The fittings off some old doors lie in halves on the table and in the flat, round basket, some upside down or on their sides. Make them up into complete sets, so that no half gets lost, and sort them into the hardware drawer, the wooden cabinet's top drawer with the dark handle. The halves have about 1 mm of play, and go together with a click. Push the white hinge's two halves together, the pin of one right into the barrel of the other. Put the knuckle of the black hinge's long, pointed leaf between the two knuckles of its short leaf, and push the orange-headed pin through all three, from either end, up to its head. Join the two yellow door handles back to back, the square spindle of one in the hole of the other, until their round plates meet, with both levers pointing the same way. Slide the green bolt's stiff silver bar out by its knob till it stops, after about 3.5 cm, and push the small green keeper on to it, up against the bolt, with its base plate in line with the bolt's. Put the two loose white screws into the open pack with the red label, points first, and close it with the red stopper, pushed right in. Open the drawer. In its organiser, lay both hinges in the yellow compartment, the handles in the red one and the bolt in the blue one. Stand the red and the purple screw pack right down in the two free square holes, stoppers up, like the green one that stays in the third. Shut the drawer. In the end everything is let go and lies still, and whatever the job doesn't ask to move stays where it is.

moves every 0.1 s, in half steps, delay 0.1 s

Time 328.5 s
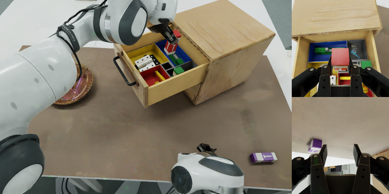C556 R577698314560570539445500584049e614586224 L525625403549580536546511412032e428590281

R574512507503534484500 L497502495
R581514508503536484500 L495512493
R586516509505540483500 L495522493
R573510508503534484500 L494522492
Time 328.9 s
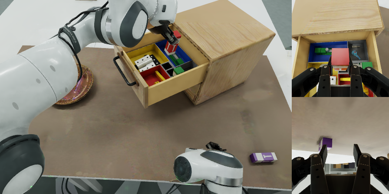C556 R588701315569565530460501592049e608584227 L526626404549579537547512412032e428590281

R579512511505536483500 L492536491
R577512512504536480500 L492542491
R570512511506532481500 L492542491
R564512512503530481500 L492540488
